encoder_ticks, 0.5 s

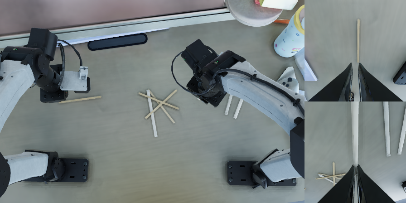R joints 38 94 60 -53 1 74, 231 -135 54, 5 2 -100, -59 -81 -5, 7. L joints -5 82 53 -60 1 78, 230 286 74, 1 -2 -100, -99 -13 -1, 16. Camera 1 -1 856, 25 2 -97, 2 -100 -2
2476,3123,2734,1447,2057,2885,7,1993,2986,2656,1360,2064,2931,16

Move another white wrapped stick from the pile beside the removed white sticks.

2314,3095,2644,1505,2068,2678,2,1826,3036,2704,1361,2061,2839,15
